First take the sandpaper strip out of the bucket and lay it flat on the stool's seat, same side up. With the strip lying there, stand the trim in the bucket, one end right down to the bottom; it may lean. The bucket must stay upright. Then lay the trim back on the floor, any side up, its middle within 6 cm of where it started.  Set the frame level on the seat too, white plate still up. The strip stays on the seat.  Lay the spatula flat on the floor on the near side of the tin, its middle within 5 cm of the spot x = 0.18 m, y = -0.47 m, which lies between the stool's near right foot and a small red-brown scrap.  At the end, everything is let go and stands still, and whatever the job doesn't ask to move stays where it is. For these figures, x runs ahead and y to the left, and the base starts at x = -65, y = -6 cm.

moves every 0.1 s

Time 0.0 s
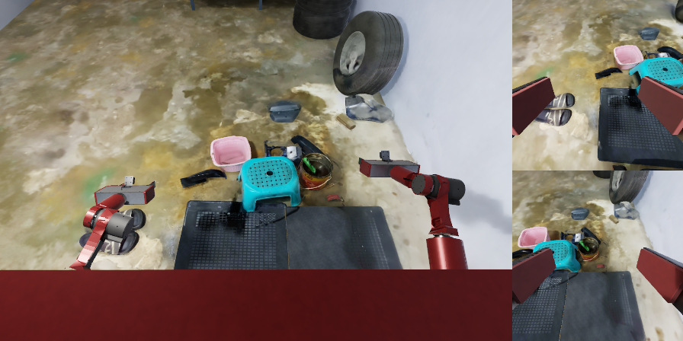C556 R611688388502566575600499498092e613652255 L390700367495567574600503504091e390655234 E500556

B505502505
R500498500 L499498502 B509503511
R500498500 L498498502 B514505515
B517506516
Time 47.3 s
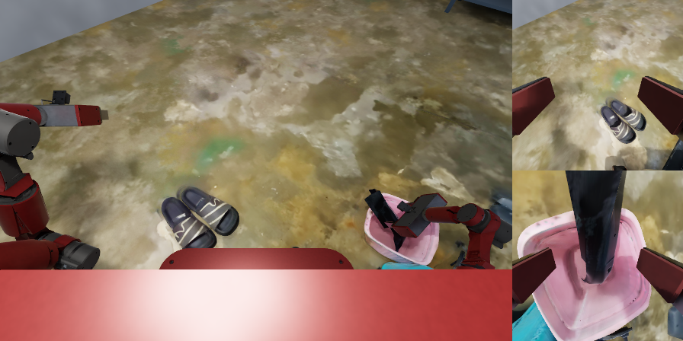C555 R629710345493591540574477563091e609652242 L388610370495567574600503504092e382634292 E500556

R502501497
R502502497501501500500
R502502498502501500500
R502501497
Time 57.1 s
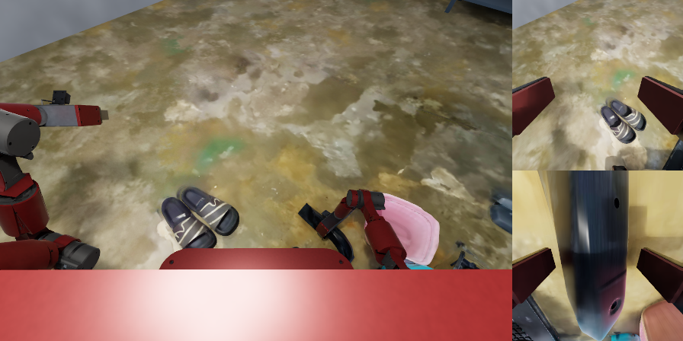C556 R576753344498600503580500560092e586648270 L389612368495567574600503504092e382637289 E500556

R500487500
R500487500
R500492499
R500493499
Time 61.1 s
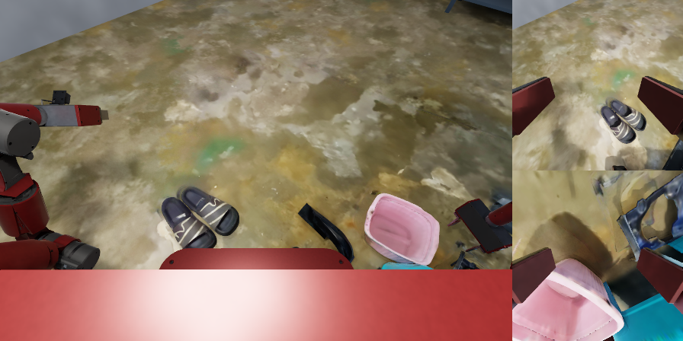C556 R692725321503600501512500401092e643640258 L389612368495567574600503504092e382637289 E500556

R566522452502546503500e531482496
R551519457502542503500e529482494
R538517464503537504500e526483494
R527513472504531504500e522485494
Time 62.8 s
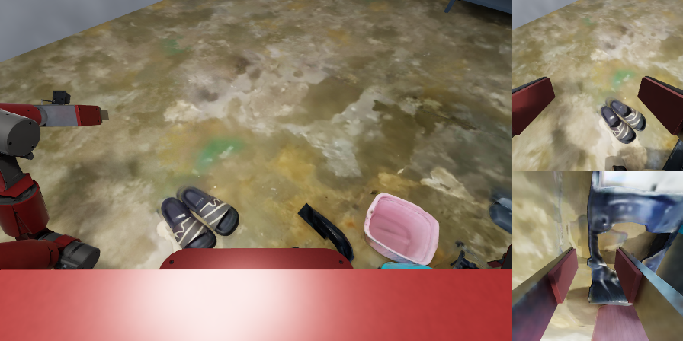C555 R716739303497600508432504427041e666620260 L388610370495567574600503504092e382635293 E500556

R501512500
R501514501
R500515501
R499515501
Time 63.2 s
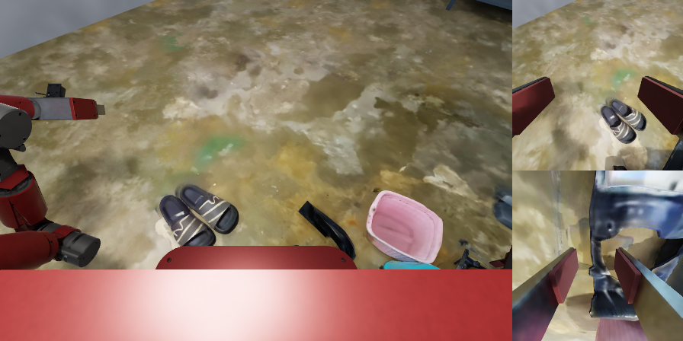C557 R718743295498600508431504428040e668622253 L390610368496568574600503502092e382635295 E500556

R499515501 L500497500
R500514501 L500495500
R500513501 L500495500
R499511501 L500495500
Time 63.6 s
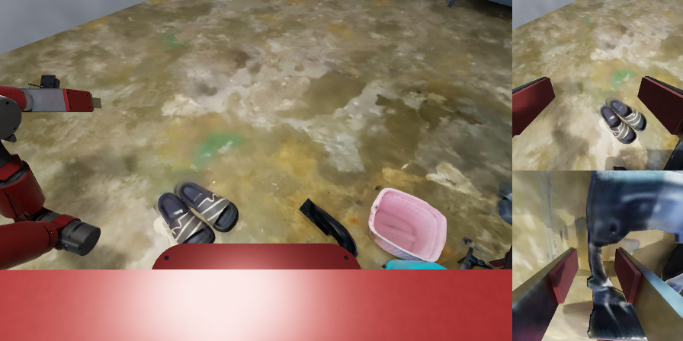C556 R715740301498600507431504427040e666619259 L387602371496567574600503503092e381629302 E500556

R500509500 L500495500
R500508501 L499494499
R500505501500501500460 L500495500
R500501500500501500460 L500496500
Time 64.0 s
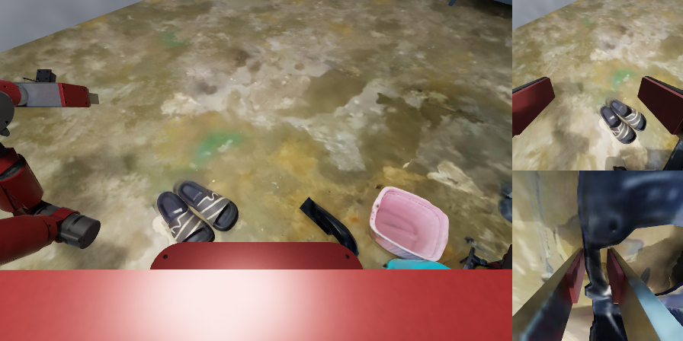C557 R721742300497600507432504427023e673620257 L393600366495567574600503504092e387627299 E500556

R500501500500500500478 L500496500
R500501500500500500478 L500497500
R500500500500500500478
R500495501
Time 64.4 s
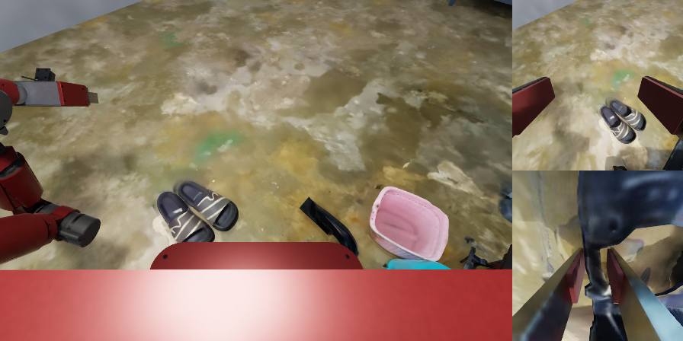C557 R721741300497600507432504427023e673620258 L393599366495567574600503504092e387627300 E500556

R501489503
R502486504
R503486504
R503486504
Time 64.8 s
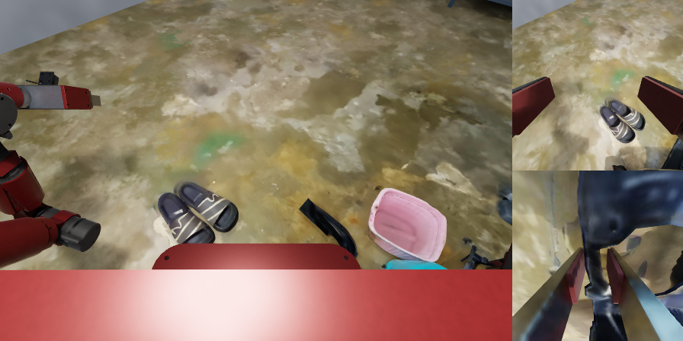C556 R715738302497600507431503428023e666619260 L388600371496567574600503502092e381627304 E500556

R501489503
R500496501e484520498
Re484522498 L500502500
R497503499 L500503500
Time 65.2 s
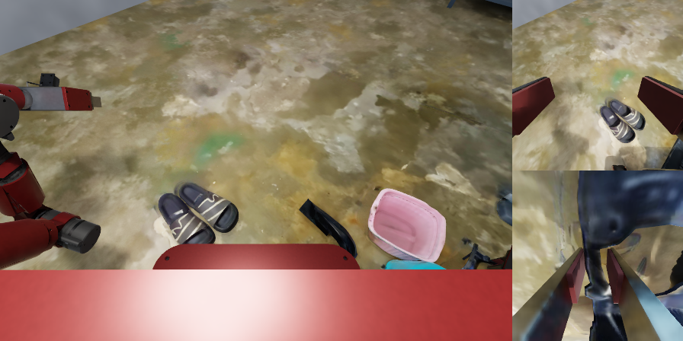C556 R721735305497600507431503427023e668621261 L392599370496568574600503503092e386626302 E500556

L500503500
hold
hold
hold
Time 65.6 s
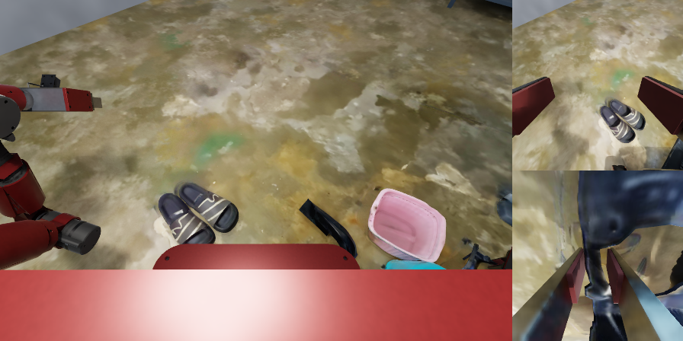C556 R722739300498600507430504428023e668625257 L393604369496568574600503502092e386630300 E500556

hold
hold
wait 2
R500499501e502499500
R501494501500501501490e499501500
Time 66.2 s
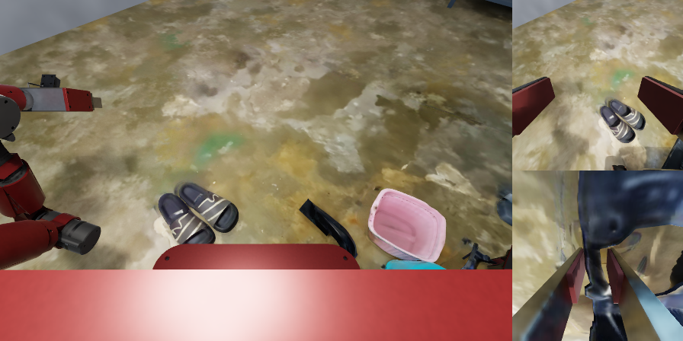C556 R721738301497600507430503428023e667625257 L393604369496568574600503502092e386630300 E500556

R502488502e496504501
R502481503500502502490e492508501
R500475504500503503490e490509501
R496471506501503503490e487513499
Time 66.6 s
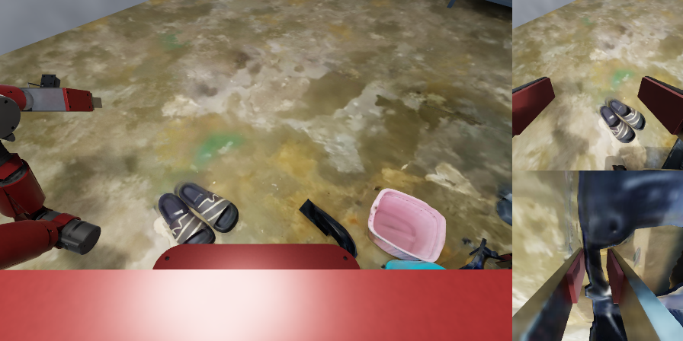C556 R722724307494600508429501430023e664624261 L392599370496568574600503503092e386626301 E500556

R491466507501503503490e485515498
R485462507501502504490e484515497
R480459506502501504490e483515497
R475459505502500503490e482515497
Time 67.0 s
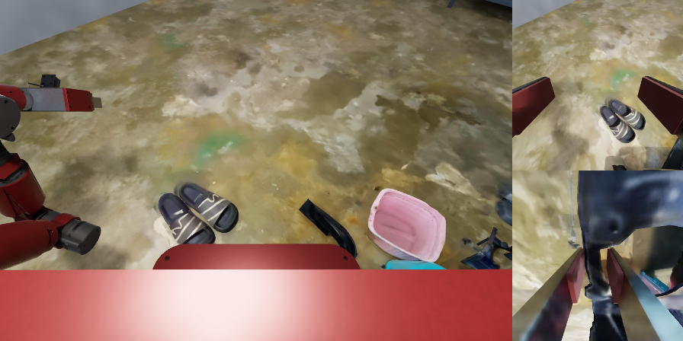C556 R715706309489599510427499432023e657630260 L392599370496568574600503503092e386626301 E500556

R471461503501499503490e483514497
R470463501501499504490e485511497
R471468500501499503490e487510497
R474474499501498502490e488509497
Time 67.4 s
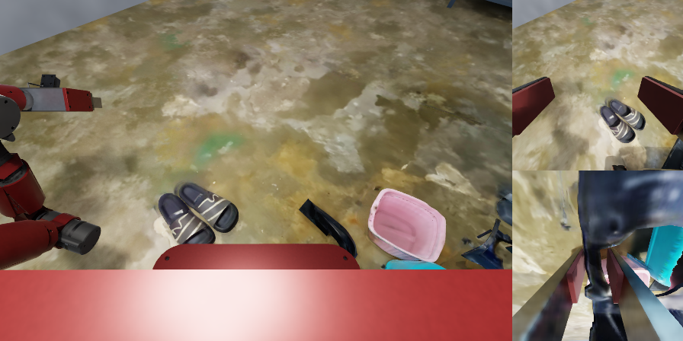C556 R703691310484598512428497431023e651635259 L392599370496568574600503503092e386626301 E500556

R480481498e492506498
R488490499e495503499
R495497500e499501500
hold
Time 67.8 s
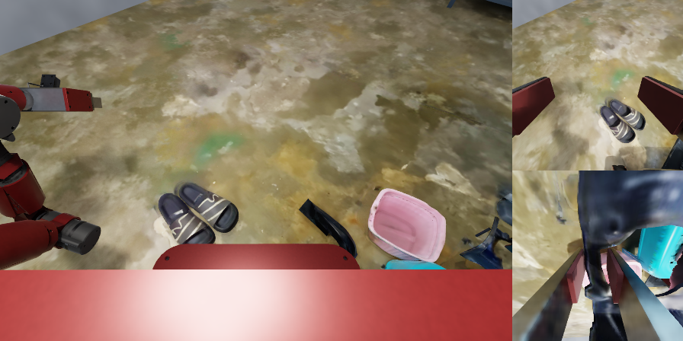C556 R699687309483598512429496430023e649636258 L392599370496568574600503503092e386626301 E500556

hold
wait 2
R500501497e501501496
R499503489498501497490e498505484
R496505480497501492490e494511468
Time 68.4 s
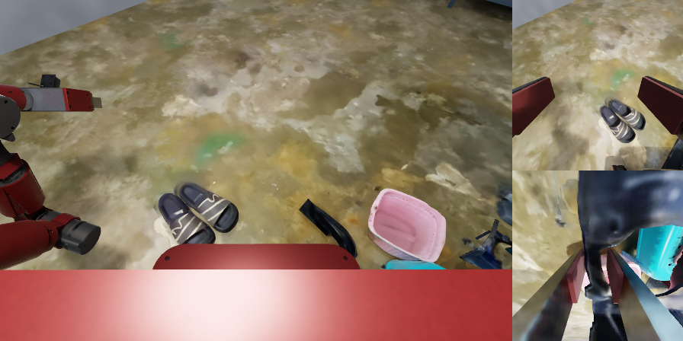C556 R698691302487599510427498432023e648642248 L393604369496568574600503502092e386630300 E500556

R489506473498499490490e490513452
R477506469498498490490e488512441
R464506466498496491490e487507433
R450507465499493494490e487501429
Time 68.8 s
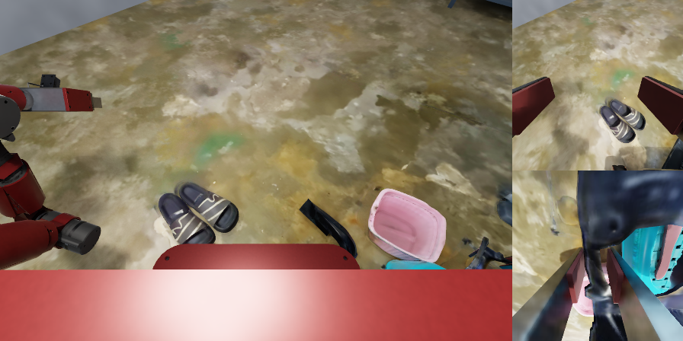C556 R686693289501600508430507429023e642645223 L393604369496568574600503502092e386630300 E500556

R439506463499492498490e487495430
R434504462499492501490e488490436
R437502464499493503490e490487445
R447501470498494504490e492488459
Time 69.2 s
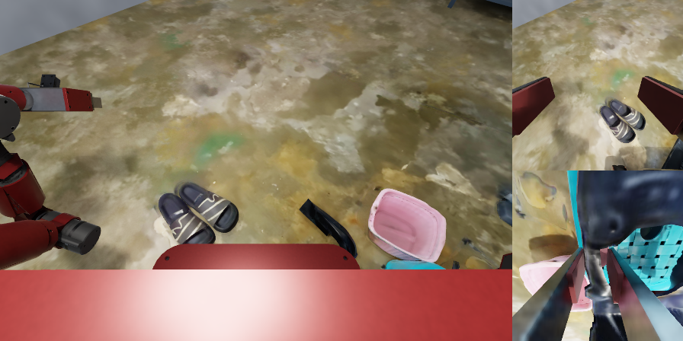C556 R662694276500600508437506423023e638642199 L393604369496568574600503502092e386630300 E500556

R468500481499496503490e496492477
R489500493e498497490
R498501499
hold
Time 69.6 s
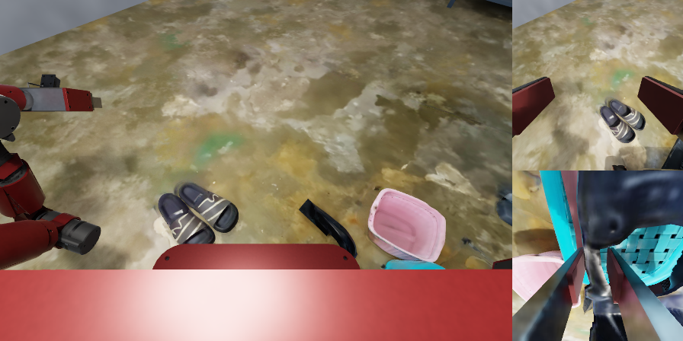C556 R654690275497600506440503420023e637636197 L392599370496568574600503503092e386626301 E500556

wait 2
R501506500
R501512500
R500513500
R500509500
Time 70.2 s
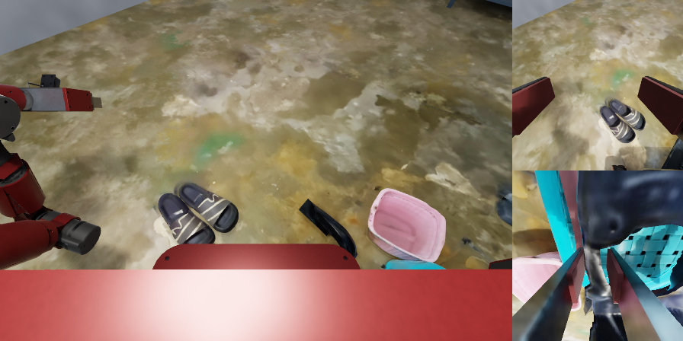C556 R654694275496600507440503420023e636636196 L392599370496568574600503503092e386626301 E500556

R500506500
R500504500500500499518
R500501499500500500518
R500501499500500500508
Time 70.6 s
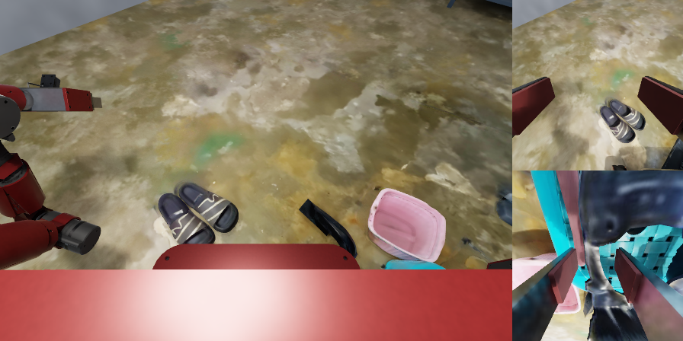C556 R654695275497600507440504420041e636636196 L392599370496568574600503503092e386626301 E500556

hold
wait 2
R500494500
R500488499
R501487499
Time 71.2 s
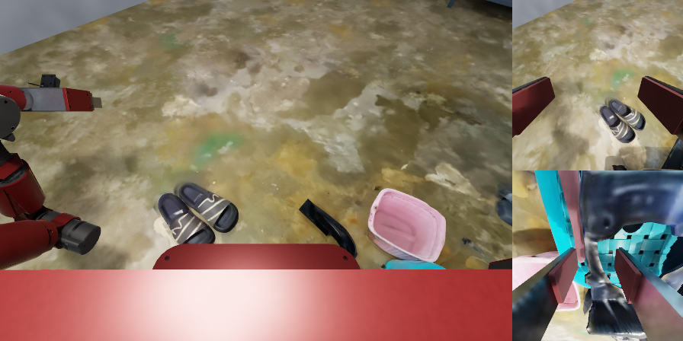C556 R654692275497600507440504420041e636636196 L392599370496568574600503503092e386626301 E500556

R501487499
R500487499
R500487499500500500514
R501487499500500500514
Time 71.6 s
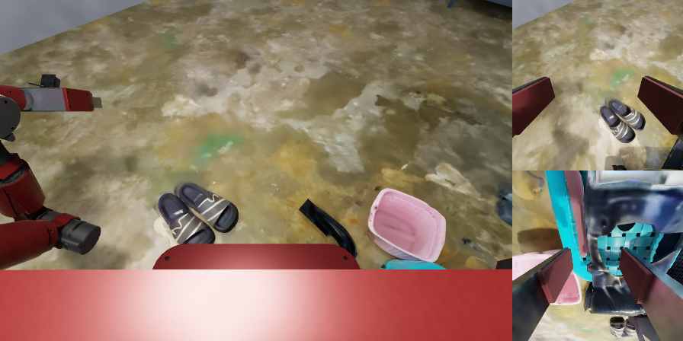C556 R654686275497600507440503420053e639635197 L392599370496568574600503503092e386626301 E500556

R501487499
R501487499
R501487499
R500493500
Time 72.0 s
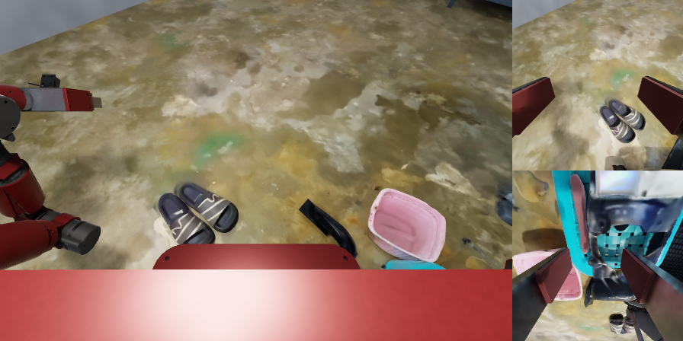C556 R654681274497600507440503420055e641634197 L392599370496568574600503503092e386626301 E500556

hold
hold
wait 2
R509502495498501501500e503498499
R530505483496504504500e511491494
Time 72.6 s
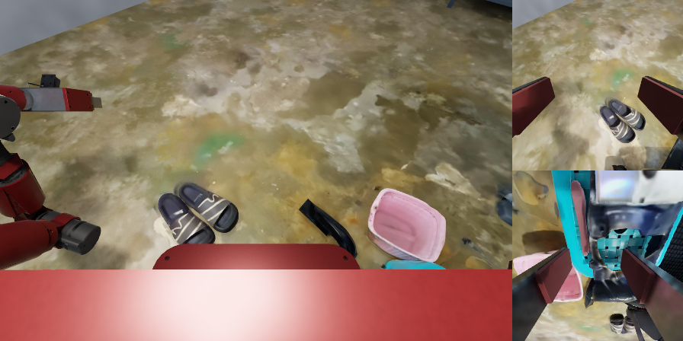C556 R658681272495600505439501421055e643633197 L392599370495568574600503503092e386626301 E500556

R553505469496507507500e518483487
R566501461498508509500e522477484
R567495460500509508500e524475485
R556490467502508507500e521478489
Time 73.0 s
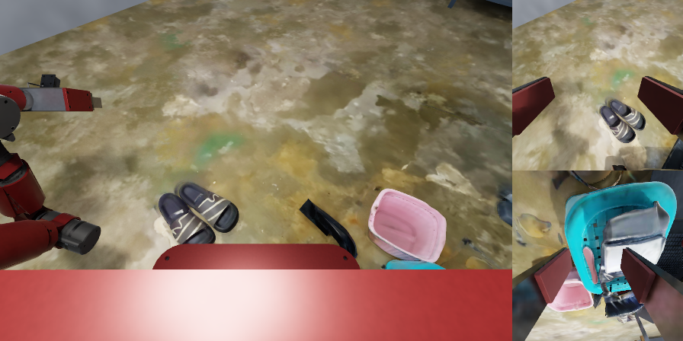C556 R684685252483598505430491429055e650629188 L393604369496568574600503502092e386630300 E500556

R534492480502505504500e513486493
R512497493e505495497
R502500499
hold
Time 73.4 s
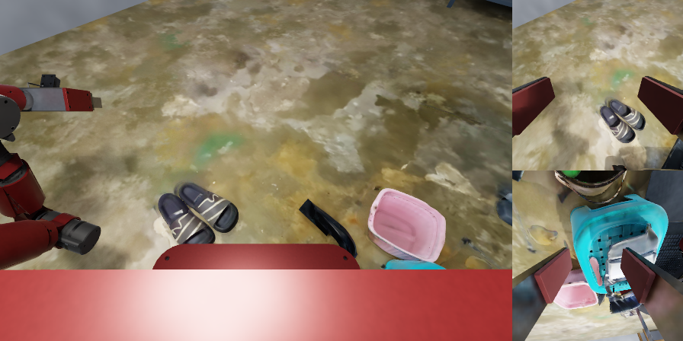C556 R691678254482598506429491431055e654621190 L392599370496568574600503503092e386626301 E500556

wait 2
R504503498501502501500e499500499
R515510494504507502500e498499496
R528519486506514502500e496499493
R538526476507519502500e494498491
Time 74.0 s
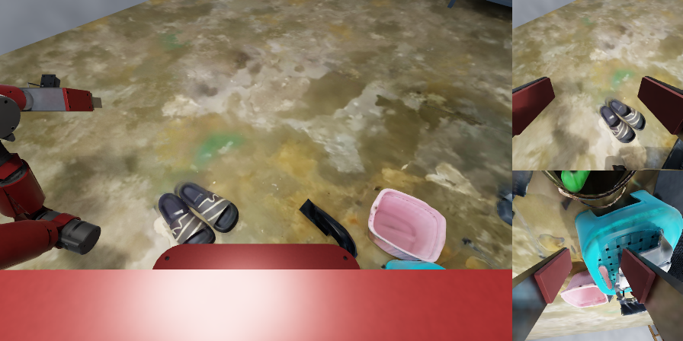C556 R699689244481597516419494442055e652625184 L393604369496568574600503502092e386630300 E500556

R542530467508522501500e494497490
R541531460508523500500e494496489
R535529456506521500500e495496490
R526523461504518499500e496497492
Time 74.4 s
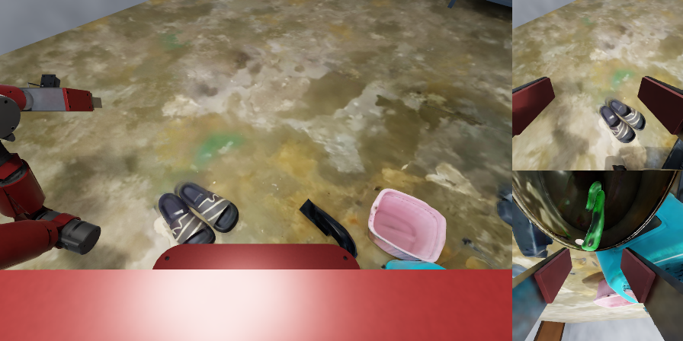C556 R715701227489594531404499471055e650623180 L393604369496568574600503502092e386630300 E500556

R515514475502511499500e497499495
R505505490500504500500e500500499
R501501498
hold
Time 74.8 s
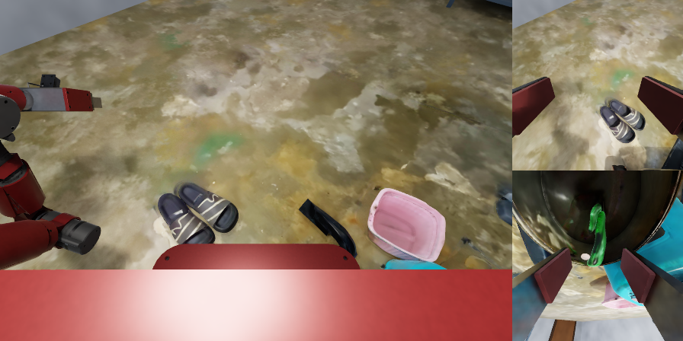C556 R718699228491594533403499476055e650619183 L392599370496568574600503503092e386626301 E500556

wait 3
R498506502500501500500
R497511504500503500500
R497512506501504500500
R496513505501504500500
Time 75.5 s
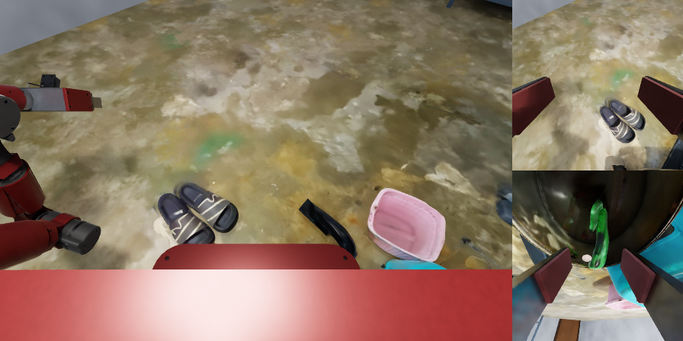C556 R718703229493594534402500481055e648621184 L392599370496568574600503503092e386626301 E500556

R496514505500504500500
R496513505500503500500
R497510504500503500500
R498511504
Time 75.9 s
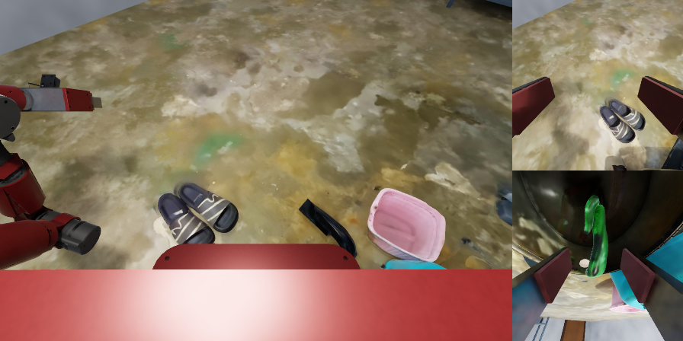C556 R717708231495594534401500486055e646624186 L392599370496568574600503503092e386626301 E500556

R499513505
R499513505
R499512505
R500511504
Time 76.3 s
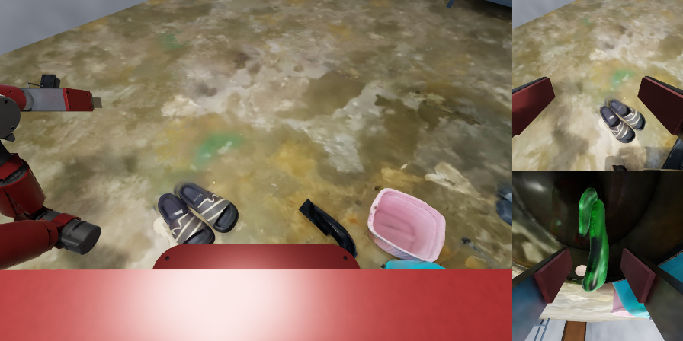C556 R716713233495594534401499486055e646626189 L392599370496568574600503503092e386626301 E500556

R500510504
R500506503
R500505502
R500507502
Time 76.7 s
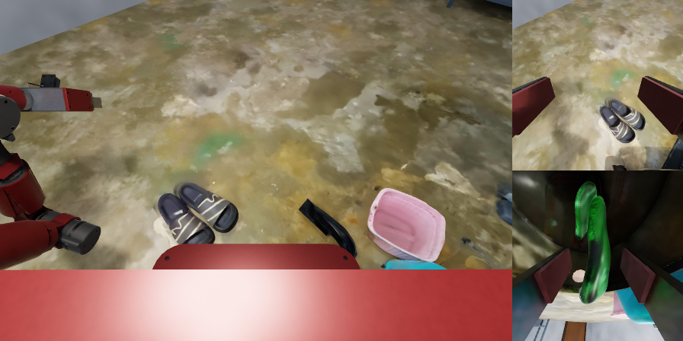C556 R715716234494594534401499486055e646627190 L392599370496568574600503503092e386626301 E500556

R499504502500499500460
R500501501500499500460
R500500500500500500470
R500500500500500500471
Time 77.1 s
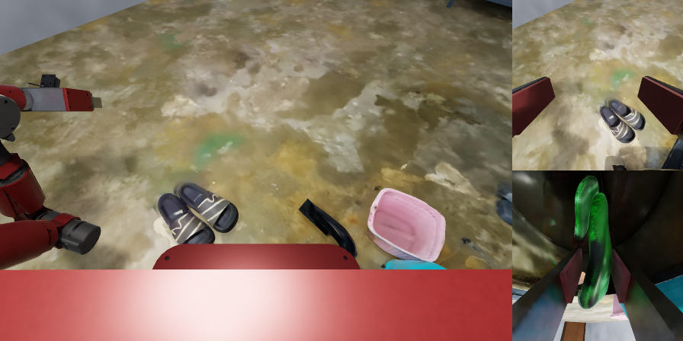C556 R716717234494594534401499486030e646627191 L392599370496568574600503503092e386626301 E500556

R500501500500500500471
R500501500500500500471
R500495500
R500488500
R500487499
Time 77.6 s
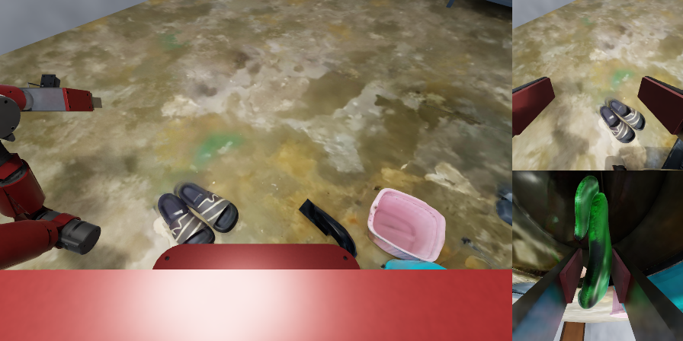C556 R716714234494594534401499485030e646626190 L392599370496568574600503503092e386626301 E500556

R500487499
R500487500
R500492500
R500498499
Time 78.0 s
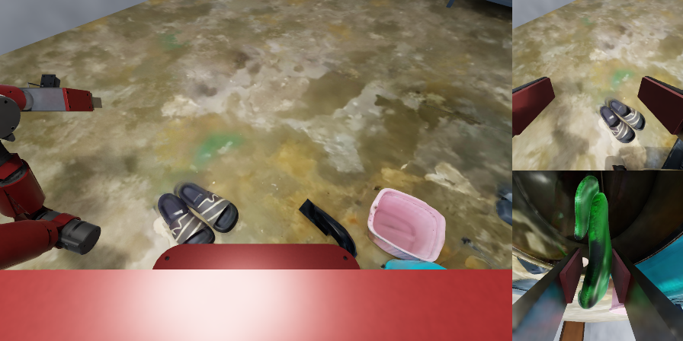C556 R716709234494594533401499485029e646625187 L392599370496568574600503503092e386626301 E500556

hold
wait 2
R502496495499496497490e500496493
R508484483495485490490e500483477
R509472473491472483490e502467461
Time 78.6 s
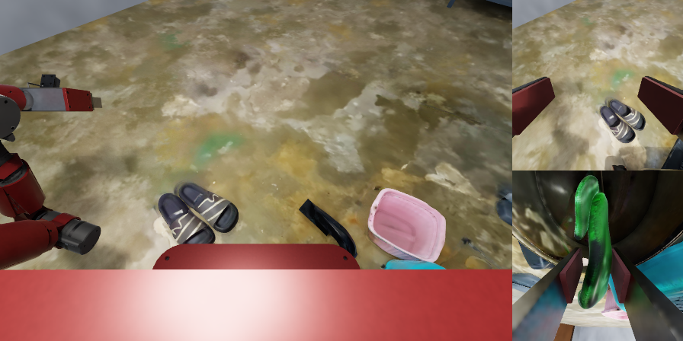C556 R718704229499596528405509469029e646620181 L392599370496568574600503503092e386626301 E500556

R501466472489463482490e502454453
R489468476489461486490e503448456
R482476482492467491490e503452465
R484486489495479496490e502468479
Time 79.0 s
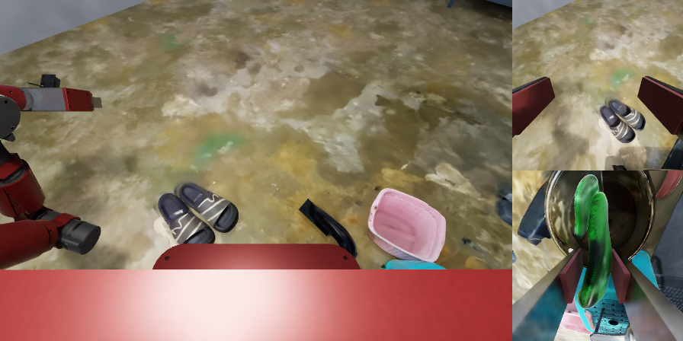C556 R714692221506598518436517425029e647601165 L392599370496568574600503503092e386626301 E500556

R493495495497492499490e501487492
hold
hold
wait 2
R486508479497496499490e487493488
